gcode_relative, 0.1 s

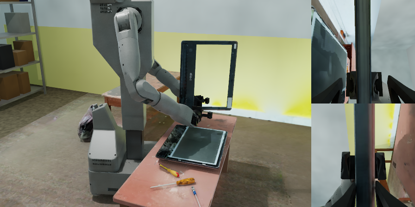R 465 -52 178, 25 97 0, 0 0 -100, 26. L 491 4 180, 43 -90 -1, 0 -1 100, 61. Base. Camera 325 -1916 893, -8 94 -34, 100 9 0

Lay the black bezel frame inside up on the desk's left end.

T1 G91 G1 X0.0 Y0.0 Z0.0 A0.0 B0.0 C0.0 S0.0
T2 G91 G1 X4.4 Y-11.3 Z-0.8 A-0.2 B0.0 C-0.1 S61.5
